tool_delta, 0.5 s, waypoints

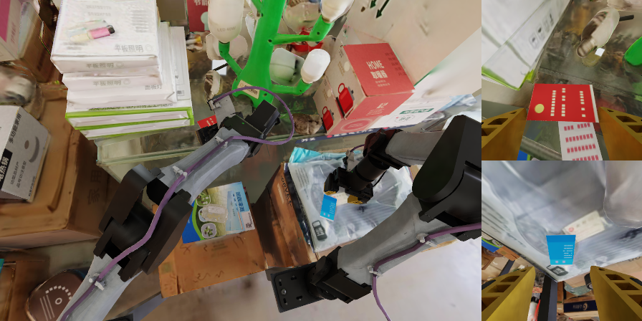R 385 662 195, -6 98 -19, 95 -1 -32, 60. L -4 581 365, -43 63 65, 85 4 53, 79. Camera 615, 11 91 41, 99 -12 0

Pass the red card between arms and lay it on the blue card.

R500500500500500500501 L506502499500504497497
